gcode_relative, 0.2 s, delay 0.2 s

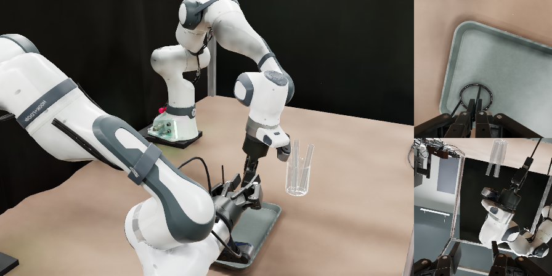R 607 -193 287, 1 99 15, -97 4 -23, 44. L 487 87 114, -21 -2 -98, 36 -93 -6, 6. Camera 954 -1038 767, -43 82 -38, 88 47 0

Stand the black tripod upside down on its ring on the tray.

T1 G91 G1 X0.0 Y0.0 Z0.0 A0.0 B0.0 C0.0 S44.2
T2 G91 G1 X-3.6 Y3.7 Z7.5 A0.7 B0.1 C0.9 S0.0
